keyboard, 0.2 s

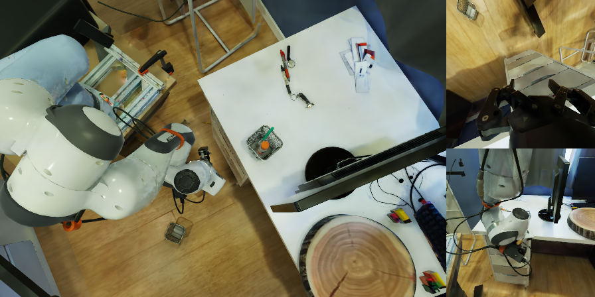R -49 1086 162, 14 95 27, -15 -25 96, 88. Camera 1038, 0 98 21, 100 0 0

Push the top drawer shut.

esc
